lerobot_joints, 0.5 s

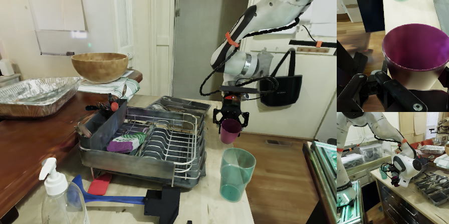R joints 8 30 -34 -127 52 108 16, 419 -56 69, -14 68 -72, 98 19 -1, 66. Camera 385 621 465, 37 -82 -44, -91 -42 3
{"j1.pos": 8.4, "j2.pos": 29.7, "j3.pos": -33.7, "j4.pos": -127.2, "j5.pos": 52.2, "j6.pos": 107.5, "j7.pos": 15.6, "grip.pos": 78}

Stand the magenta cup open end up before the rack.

{"j1.pos": -4.1, "j2.pos": 46.5, "j3.pos": -26.3, "j4.pos": -111.8, "j5.pos": 57.1, "j6.pos": 89.9, "j7.pos": 9.9, "grip.pos": 31}
